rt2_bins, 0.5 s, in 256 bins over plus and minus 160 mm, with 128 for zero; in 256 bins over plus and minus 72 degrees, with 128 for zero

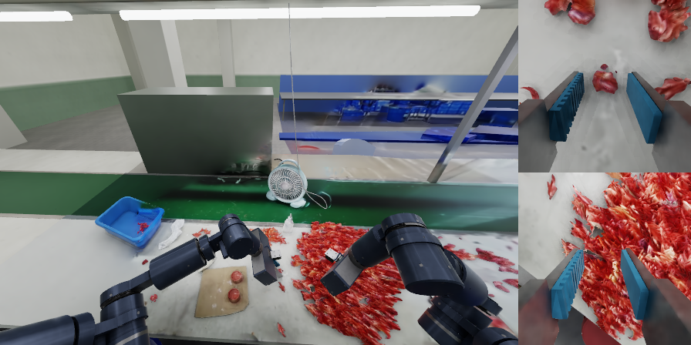R 422 -214 123, 21 16 -97, 62 -78 0, 30. L 506 -73 17, 6 -50 -86, -99 -14 1, 34. Base. Camera 143 -3 669, 85 0 -53, 0 -100 0

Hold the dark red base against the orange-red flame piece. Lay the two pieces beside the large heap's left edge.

0 128 128 128 128 128 128 174 125 137 153 128 128 127 163 128 128 128
